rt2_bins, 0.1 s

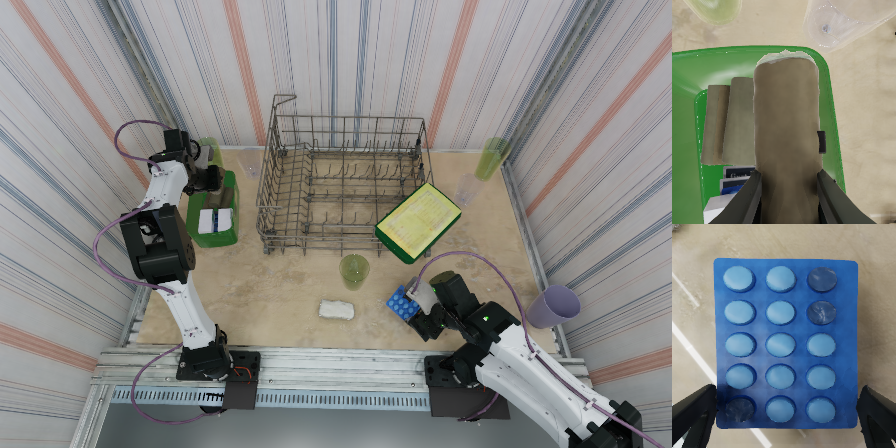R 134 -189 68, 35 38 -86, 76 -65 3, 73. L 481 384 139, 49 -11 -87, 6 -99 16, 27. Camera -165 10 952, 54 1 -84, 2 -100 0

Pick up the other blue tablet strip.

0 126 134 141 139 125 132 66 128 128 128 128 128 128 195
